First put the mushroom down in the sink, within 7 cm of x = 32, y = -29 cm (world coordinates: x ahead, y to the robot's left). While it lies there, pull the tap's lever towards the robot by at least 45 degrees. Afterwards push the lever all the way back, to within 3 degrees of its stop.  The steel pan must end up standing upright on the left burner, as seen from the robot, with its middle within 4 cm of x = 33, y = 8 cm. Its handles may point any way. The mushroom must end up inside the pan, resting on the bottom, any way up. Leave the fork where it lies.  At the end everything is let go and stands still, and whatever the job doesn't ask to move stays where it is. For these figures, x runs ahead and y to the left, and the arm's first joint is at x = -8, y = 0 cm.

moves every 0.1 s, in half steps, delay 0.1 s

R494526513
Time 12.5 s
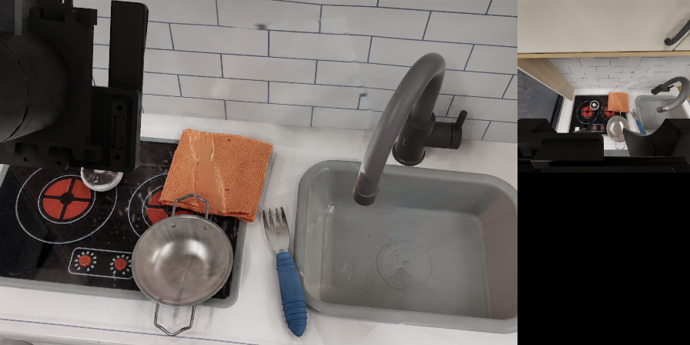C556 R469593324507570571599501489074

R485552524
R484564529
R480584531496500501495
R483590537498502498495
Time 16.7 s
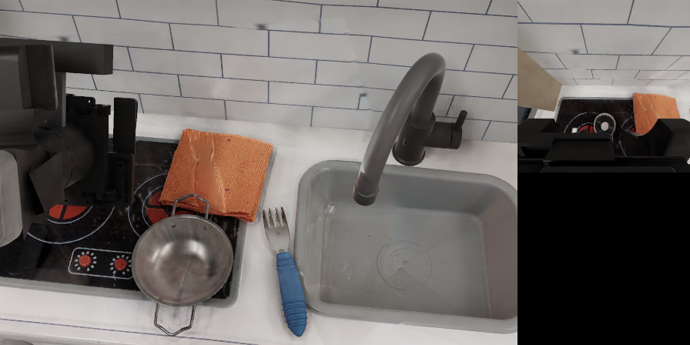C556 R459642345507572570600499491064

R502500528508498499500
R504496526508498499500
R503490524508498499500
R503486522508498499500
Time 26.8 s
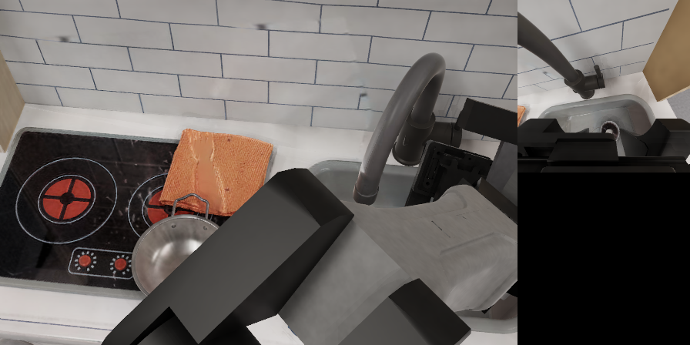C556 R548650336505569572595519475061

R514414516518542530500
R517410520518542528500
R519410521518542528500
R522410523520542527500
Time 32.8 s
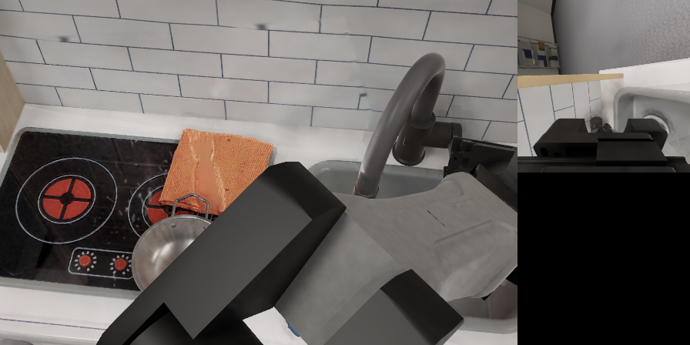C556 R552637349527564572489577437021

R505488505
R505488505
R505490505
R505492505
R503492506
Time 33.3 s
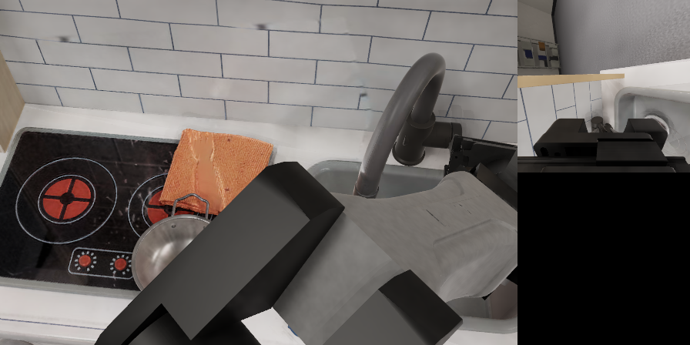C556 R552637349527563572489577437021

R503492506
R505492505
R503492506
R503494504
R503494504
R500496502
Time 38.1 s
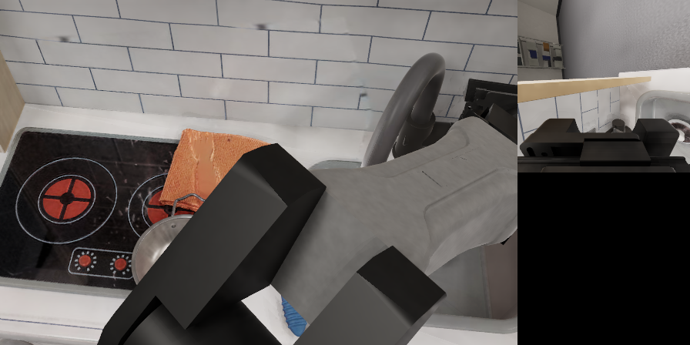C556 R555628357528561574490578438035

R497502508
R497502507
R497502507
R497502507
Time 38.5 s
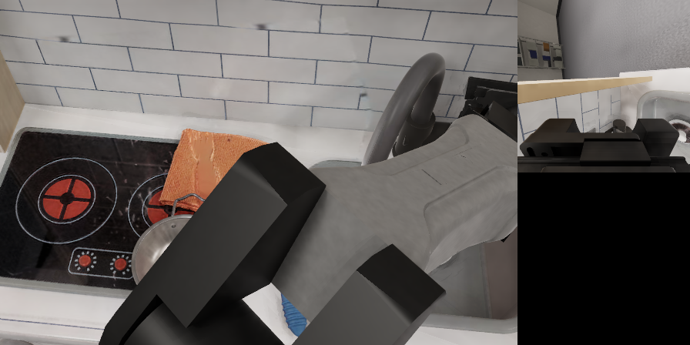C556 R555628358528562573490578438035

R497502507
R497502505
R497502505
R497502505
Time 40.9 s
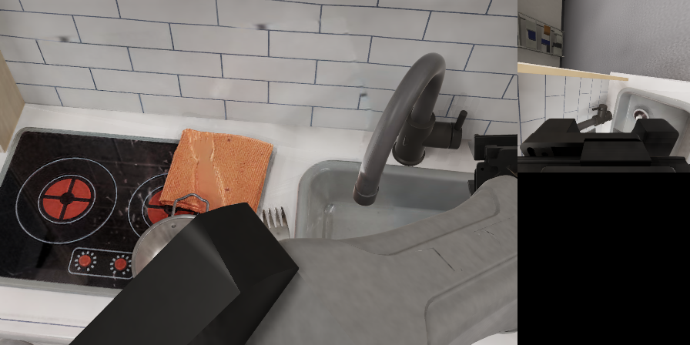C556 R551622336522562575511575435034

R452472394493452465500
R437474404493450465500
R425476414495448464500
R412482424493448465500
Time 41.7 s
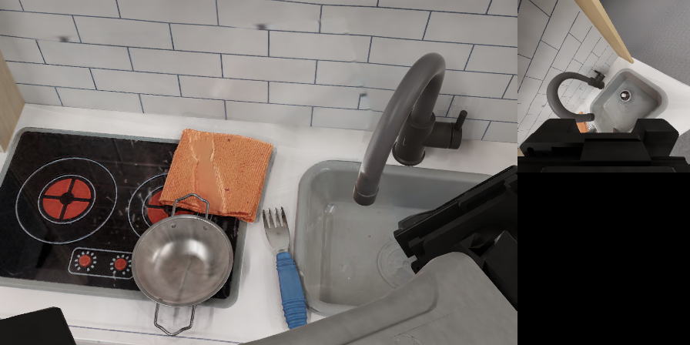C556 R534621316508563577558560444034

R428492464497468478500
R425490469497466476500
R423492471498464472500
R433496469497470478500
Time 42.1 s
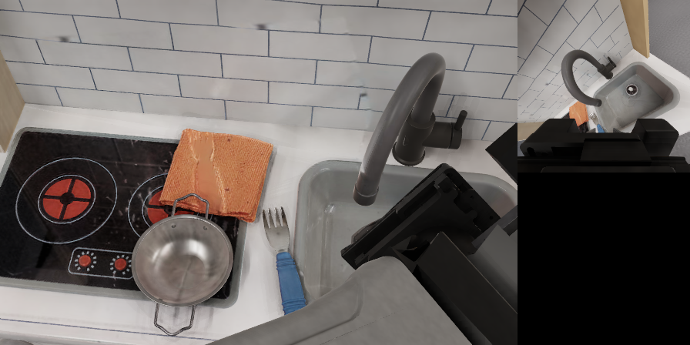C556 R524622314502564576572552454034

R429502472497468476500
R429506474496466470500
R443508472497474476500
R444508480496474474500
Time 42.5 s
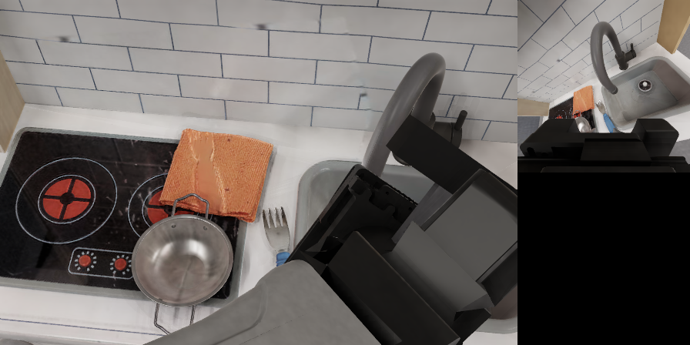C556 R511624313495566575584544467034

R457508484496478474500
R457512480496478472500
R469506482497484478500
R482502485499488478500
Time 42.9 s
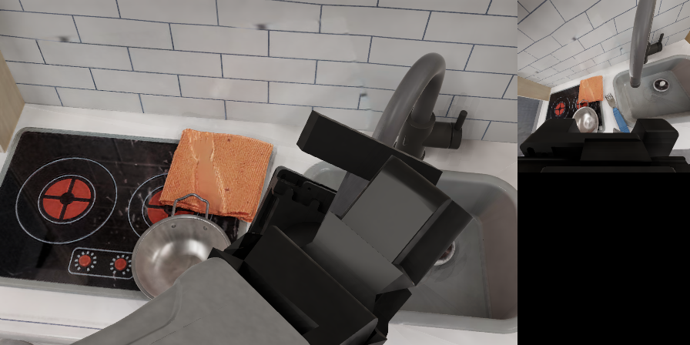C556 R502626313490569572591536479034

R490500485501490480500
R487500484501490482500
R486500484502492484500
R490498485502492484500
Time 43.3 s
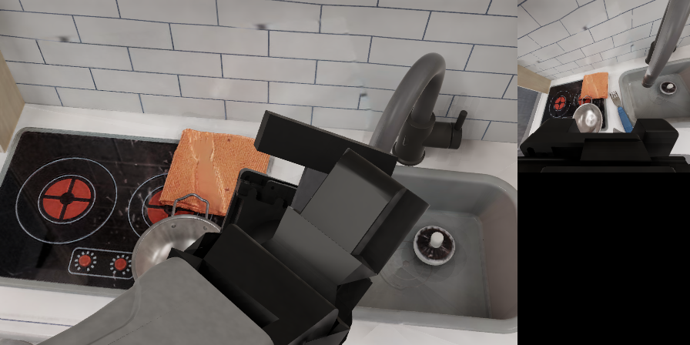C556 R498628313489570570594530485034

R492498485502494486500
R492496487502494486500
R492498485502494486500
R496496484500496488500
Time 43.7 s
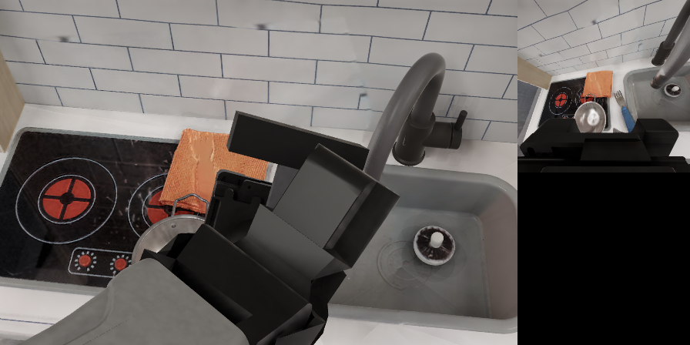C556 R495629314489571570596526489034

R504494483503498490500
R508492483503500492500
R508492483503502492500
R508492483503502493500
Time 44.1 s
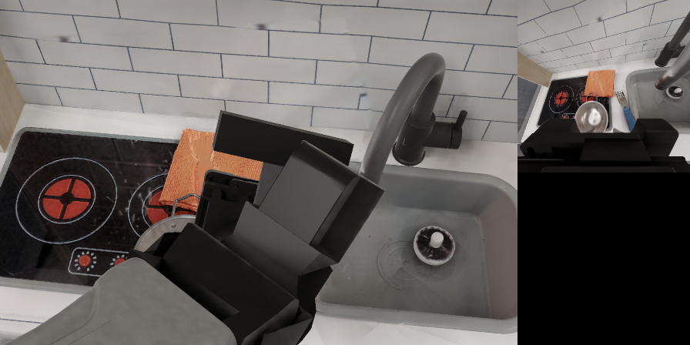C556 R494629314489571569597525491034

R508492483503502493500
R506494487
R506498489
R505502491
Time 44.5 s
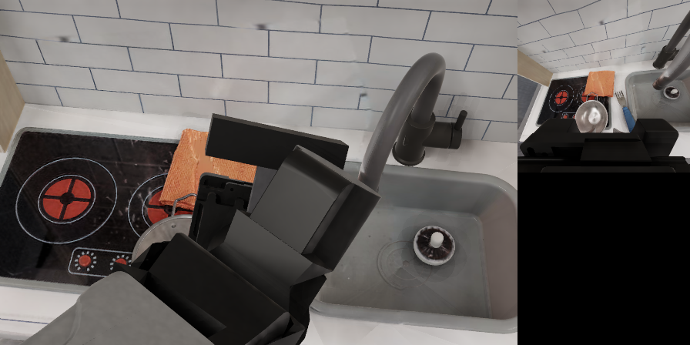C556 R494628313490570570597522491034

R501502496
hold
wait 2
R498520514
R498534527
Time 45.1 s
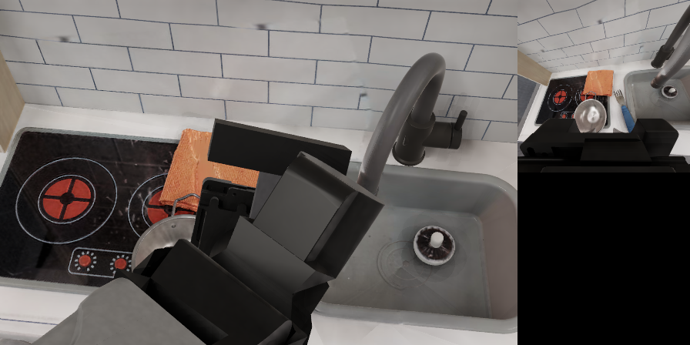C556 R495628312491571570597521491034

R498540531
R496544531
R498540529
R500534528
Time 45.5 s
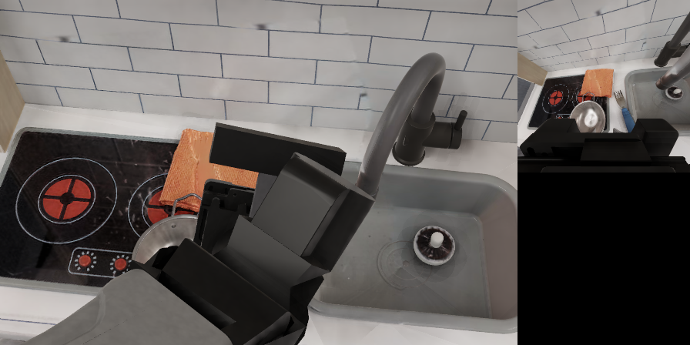C556 R495633315491571570597521491034

R499528522
R499526518
R498524514
R496528515
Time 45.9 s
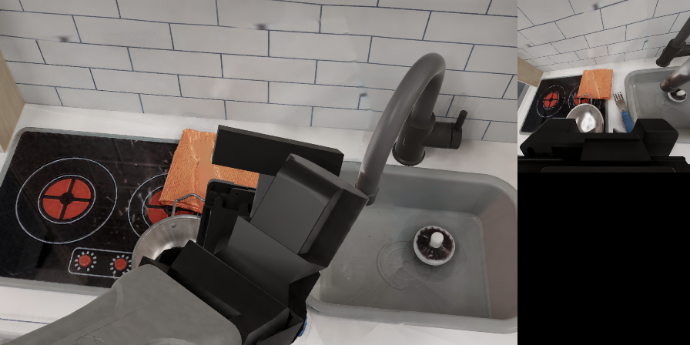C556 R495637317492571570597520491034

R494530513
R494530513
R494524511
R495518509
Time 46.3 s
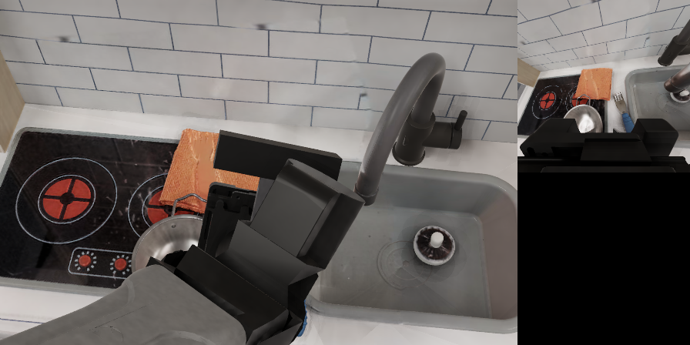C556 R495639318492571570597520491034

R495514507
R493512507
R493514505
R492514503497500505500
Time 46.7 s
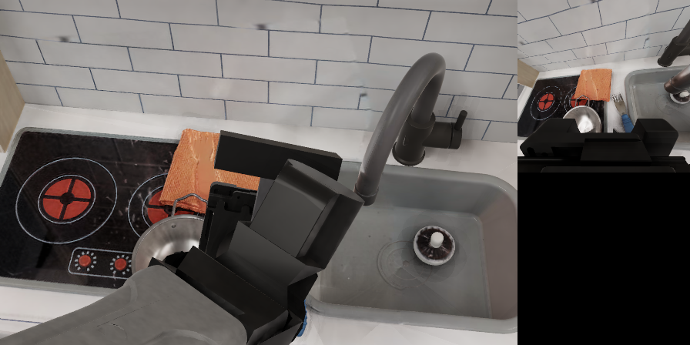C556 R496640319493570571598520491034

R494512503
R496506503
hold
hold
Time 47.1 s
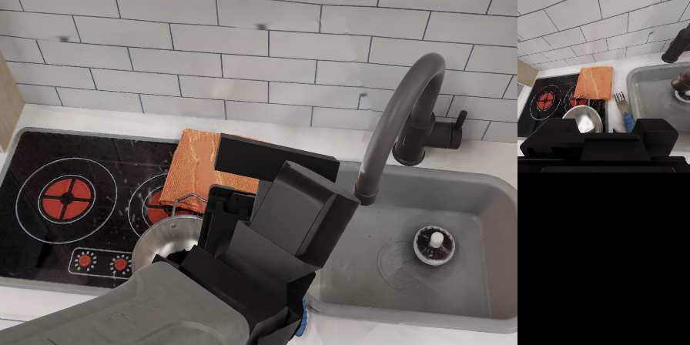C556 R495642319491571570597522490034

hold
hold
R502498502500500500477
R502498502500500500477
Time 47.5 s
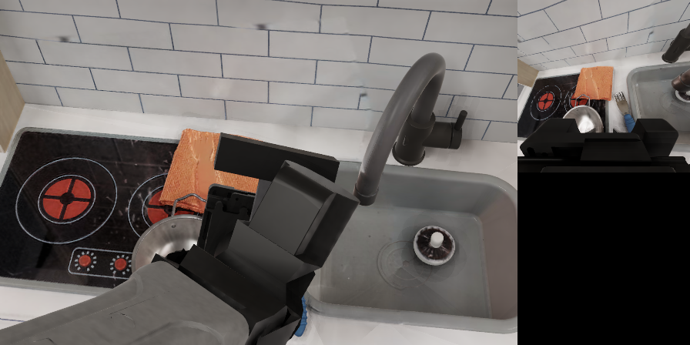C556 R495642319491571570597522490028

R500496502500500500479
R500496500500500500494
R502498500500500498495
R502496500500498498495
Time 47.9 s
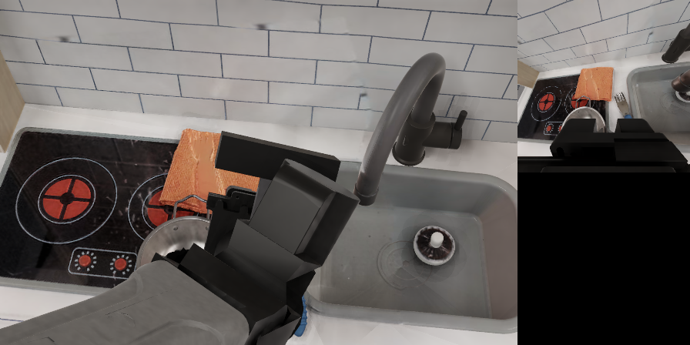C556 R494641319491571570597522490005

R502496500500498498495
R502494500
R499464496
R499432496
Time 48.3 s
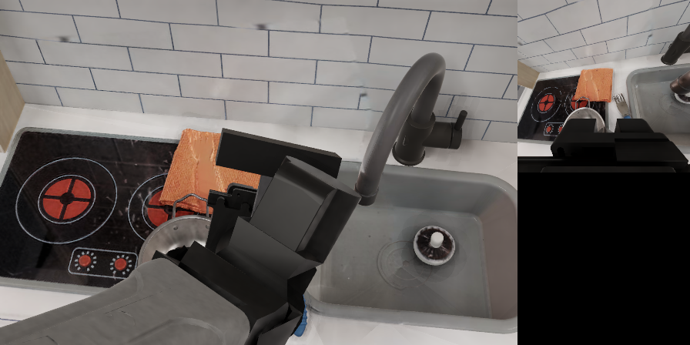C556 R495641320491571570597522490004

R477406509
R455388527
R431420536
R418460536497504507497
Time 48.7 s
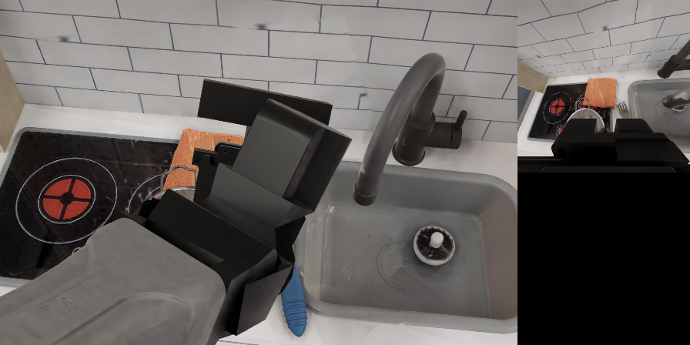C556 R492628324492570571598519493004

R422494532493508509496
R426502533493510507497
R433498542497512507497
R437496550501512504497
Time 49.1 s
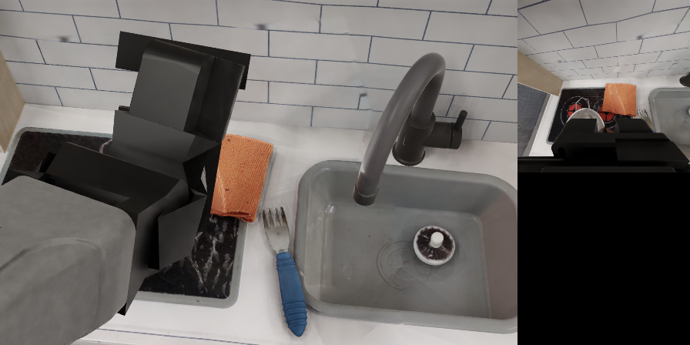C556 R478626329489572568598519495004

R438494558505512503497
R439494564507510503497
R446492562508510503497
R459506554508510503497
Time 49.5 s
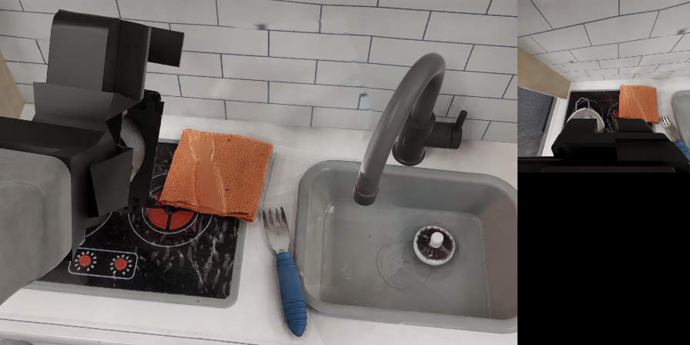C556 R466628335489574566598519494004

R472518545510510503497
R487516532508510503497
R493522523508508503496
R498528514507506503496
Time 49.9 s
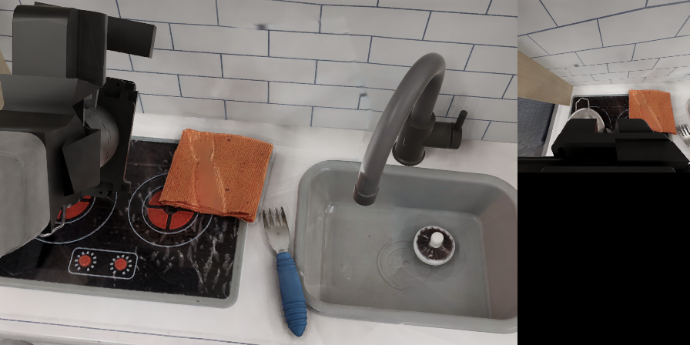C556 R461631341491573567598519492004

R497536508507504503497
R495530505
R495524505
R493516509505502503497
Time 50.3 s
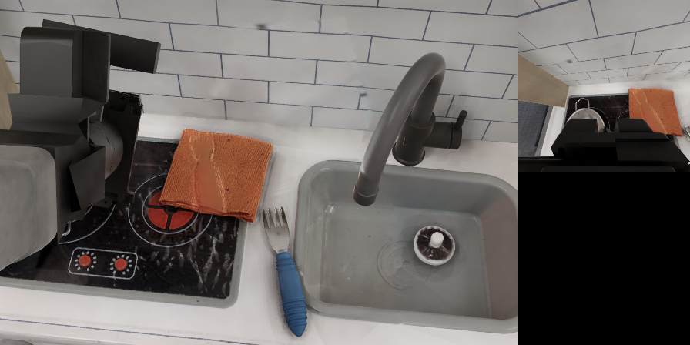C556 R461636341493573568598518491004

R495518509507502503497
R495522505
R494522501
R494520501
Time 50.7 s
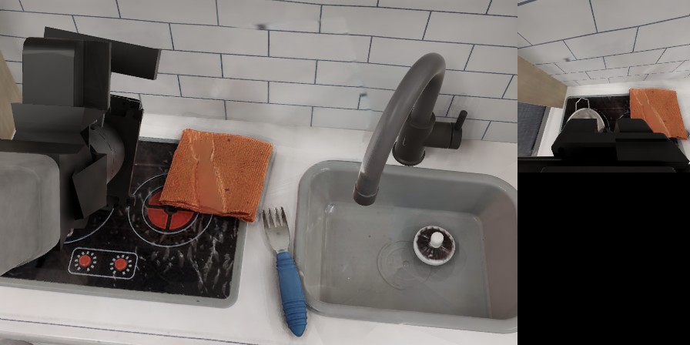C556 R461638342493573569598518490004

R494518503
R494514503
R494510503
R494510499501500504523
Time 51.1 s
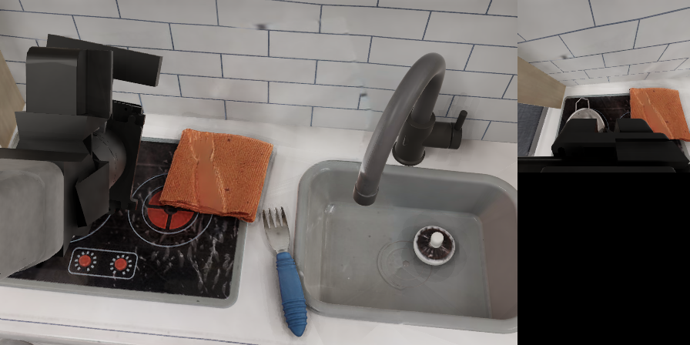C556 R461639342493572569598518490004

R493510497501500504523
R493510497501500504520
R493508497
R493506497
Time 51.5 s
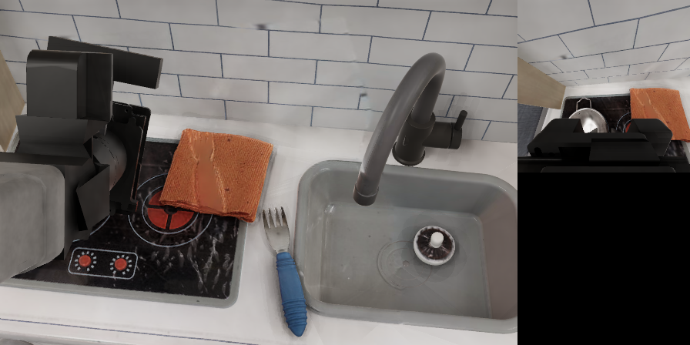C556 R461640342493571570598519490027

R496502499
hold
hold
hold
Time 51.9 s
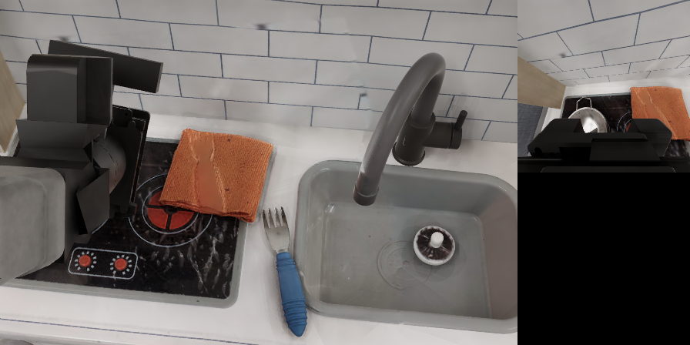C556 R461641342493571570598519490027

hold
hold
hold
R502466498
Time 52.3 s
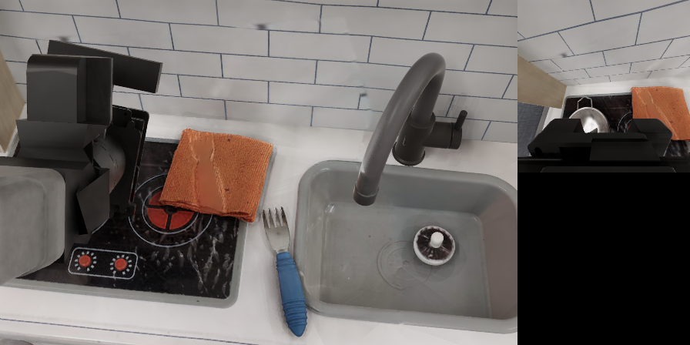C556 R460641342492571570598520490027

R505434495
R524400484
R542368482
R567392472505500495500
R578436456501500492500
